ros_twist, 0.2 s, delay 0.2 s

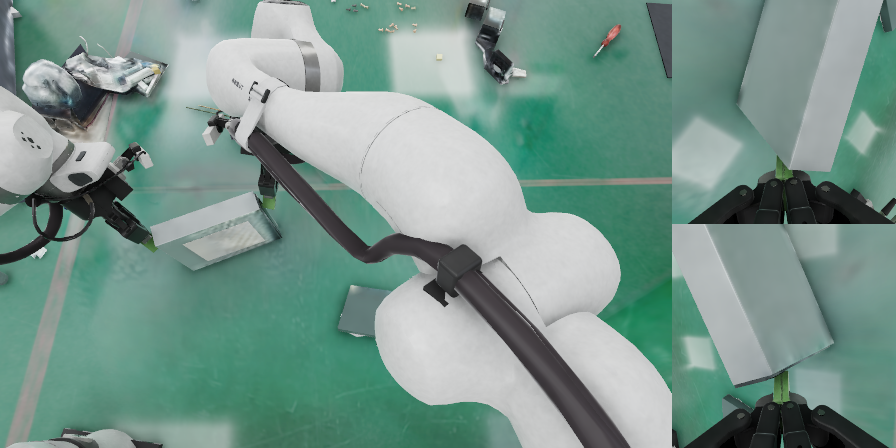R 491 142 127, -48 9 -87, 88 9 -47, 0. L 379 333 123, -18 -48 -86, -53 -69 49, 0. Camera 120 -39 851, 43 6 -90, 15 -99 0

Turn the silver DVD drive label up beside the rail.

right_twist: {linear: {x: 0.018, y: -0.029, z: 0.003}, angular: {x: -0.02, y: -0.01, z: 0.00}}
right_gripper: {position: 0.000}
left_twist: {linear: {x: -0.015, y: 0.030, z: 0.000}, angular: {x: 0.00, y: 0.00, z: 0.00}}
left_gripper: {position: 0.000}
